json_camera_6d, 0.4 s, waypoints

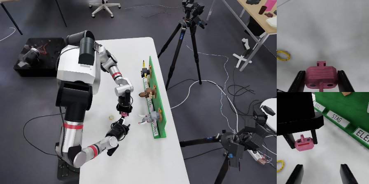R -101 237 1270, 38 -36 85, 89 38 -24, 62. L -110 169 1353, -6 76 64, 97 19 -14, 52. Camera 1285, 0 -57 -82
{"right": {"position": [-0.101, 0.237, 1.270], "rotation": [0.238, -0.854, -0.464, 0.894, 0.379, -0.239], "gripper": 0.062}, "left": {"position": [-0.110, 0.169, 1.353], "rotation": [0.233, -0.617, 0.752, 0.971, 0.193, -0.143], "gripper": 0.052}}

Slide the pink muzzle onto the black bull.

{"right": {"position": [-0.102, 0.237, 1.270], "rotation": [0.238, -0.854, -0.464, 0.894, 0.378, -0.238], "gripper": 0.063}, "left": {"position": [-0.105, 0.093, 1.389], "rotation": [0.425, -0.767, 0.481, 0.872, 0.205, -0.444], "gripper": 0.011}}
